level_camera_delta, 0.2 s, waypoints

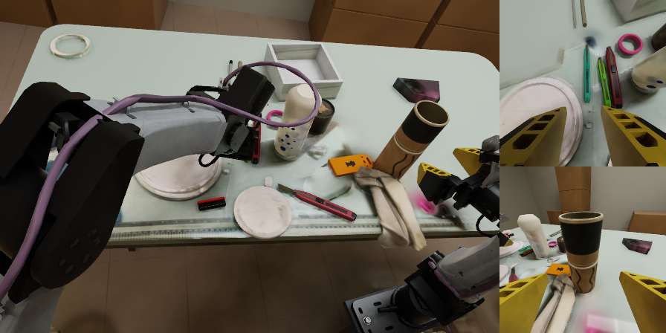R 442 478 408, -45 17 88, 89 0 46, 94. L 30 539 461, 5 80 60, 100 1 -9, 45. Camera 604, 11 80 59, 99 -14 0

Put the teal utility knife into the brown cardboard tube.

R495504510498501501500 L504508514500501500492
